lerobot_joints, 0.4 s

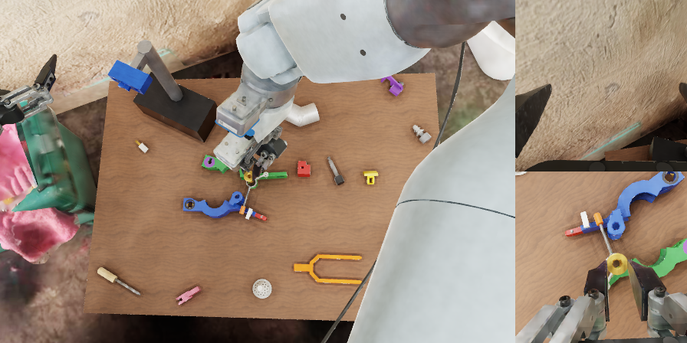R joints 27 69 -113 81 24 18 -40, 356 -93 173, -31 22 -92, 57 82 0, 19. L joints 89 -69 -28 -122 -18 18 -4, 481 209 383, 95 -15 -28, -15 -99 -1, 101. Camera 147 -199 967, 26 11 -96, 3 -99 -11
{"right_j1.pos": 27.2, "right_j2.pos": 69.2, "right_j3.pos": -113.2, "right_j4.pos": 80.8, "right_j5.pos": 24.3, "right_j6.pos": 18.1, "right_j7.pos": -39.9, "right_grip.pos": 18, "left_j1.pos": 89.0, "left_j2.pos": -68.8, "left_j3.pos": -27.9, "left_j4.pos": -122.1, "left_j5.pos": -18.0, "left_j6.pos": 18.5, "left_j7.pos": -4.4, "left_grip.pos": 100}

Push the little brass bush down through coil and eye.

{"right_j1.pos": 26.7, "right_j2.pos": 69.3, "right_j3.pos": -113.2, "right_j4.pos": 80.7, "right_j5.pos": 24.0, "right_j6.pos": 18.0, "right_j7.pos": -39.6, "right_grip.pos": 4, "left_j1.pos": 89.0, "left_j2.pos": -68.8, "left_j3.pos": -27.9, "left_j4.pos": -122.1, "left_j5.pos": -18.0, "left_j6.pos": 18.5, "left_j7.pos": -4.4, "left_grip.pos": 100}
